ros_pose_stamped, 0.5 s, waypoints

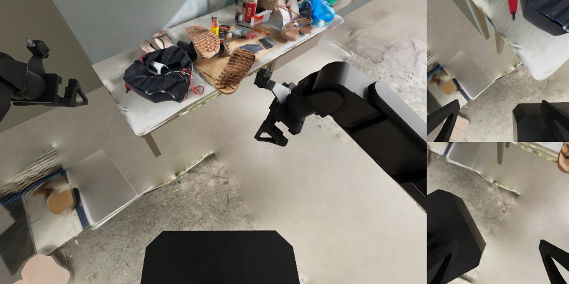R 499 -109 179, 22 41 -89, 88 -48 0, 100. L 572 415 181, 41 -2 -91, -4 -100 0, 99. Base. Camera 220 23 558, 51 0 -86, 0 -100 0
right_pose: {position: {x: 0.4993, y: -0.1093, z: 0.1790}, orientation: {x: -0.835, y: -0.496, z: -0.207, w: 0.122}}
right_gripper: {position: 0.0996}
left_pose: {position: {x: 0.5721, y: 0.4155, z: 0.1808}, orientation: {x: 0.977, y: -0.021, z: 0.212, w: 0.004}}
left_gripper: {position: 0.0992}
base: {forward: 0.0000, left: 0.0000, turn_left: 0.000}

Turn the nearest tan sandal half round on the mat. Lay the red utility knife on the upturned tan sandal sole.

right_pose: {position: {x: 0.4992, y: -0.1093, z: 0.1787}, orientation: {x: -0.835, y: -0.496, z: -0.206, w: 0.122}}
right_gripper: {position: 0.0993}
left_pose: {position: {x: 0.5720, y: 0.4155, z: 0.1807}, orientation: {x: 0.977, y: -0.021, z: 0.212, w: 0.005}}
base: {forward: 0.0227, left: -0.0088, turn_left: 0.009}
